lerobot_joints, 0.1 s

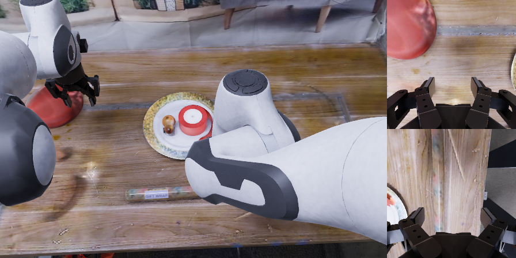R joints 13 -9 8 -150 2 141 64, 400 -101 171, 0 1 -100, -100 0 0, 85. L joints 0 32 3 -96 -2 128 -41, 677 278 141, 0 0 -100, 0 -100 0, 56. Camera 33 0 899, 57 -4 -82, -6 -100 0
{"right_j1.pos": 12.7, "right_j2.pos": -9.2, "right_j3.pos": 8.1, "right_j4.pos": -149.9, "right_j5.pos": 2.2, "right_j6.pos": 140.9, "right_j7.pos": 63.8, "right_grip.pos": 100, "left_j1.pos": -0.4, "left_j2.pos": 32.2, "left_j3.pos": 3.3, "left_j4.pos": -96.3, "left_j5.pos": -2.3, "left_j6.pos": 128.1, "left_j7.pos": -41.2, "left_grip.pos": 66}

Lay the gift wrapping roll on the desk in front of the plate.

{"done": true}
